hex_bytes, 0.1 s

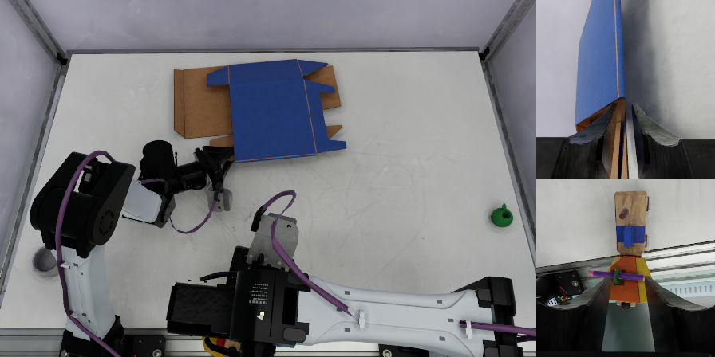R -35 666 107, -4 87 48, 97 16 -20, 36. L -91 829 448, 90 20 39, -1 90 -44, 15. Camera 869, -1 91 42, 100 1 0

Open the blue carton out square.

80C7F180280B81B81B9818007FA800800800800D36
